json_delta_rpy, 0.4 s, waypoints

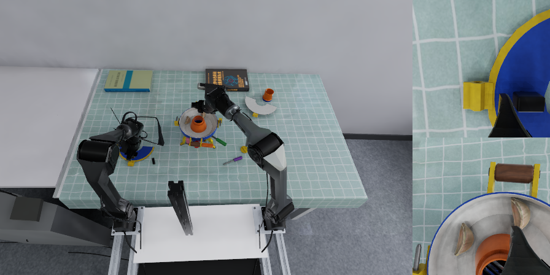R 437 -19 181, 43 16 -89, 2 -99 -17, 29. L 293 326 34, 0 26 -97, 100 -8 -2, 41. Camera -194 -8 968, 52 -2 -85, -1 -100 2

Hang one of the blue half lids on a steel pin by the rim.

{"right": {"position": {"x": 0.3, "y": -0.2, "z": 0.7}, "rotation": {"roll": 0.1, "pitch": 0.0, "yaw": -0.2}, "grip": 0.29}, "left": {"position": {"x": 0.0, "y": 2.0, "z": -10.0}, "rotation": {"roll": 0.0, "pitch": -0.3, "yaw": -0.1}}}
